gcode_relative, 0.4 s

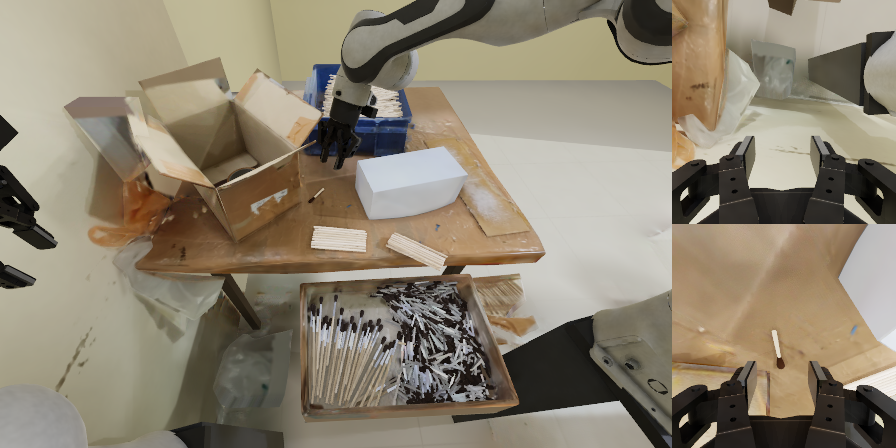R 581 24 99, -25 35 -90, -82 -57 1, 42. L 246 471 287, 0 0 -100, -100 6 0, 46. Camera -5 150 561, 61 -15 -78, -23 -97 0

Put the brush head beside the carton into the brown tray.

T1 G91 G1 X-2.0 Y4.4 Z-9.4 A0.0 B0.0 C0.0 S41.6
T2 G91 G1 X0.0 Y0.0 Z0.0 A0.0 B0.0 C0.0 S45.9
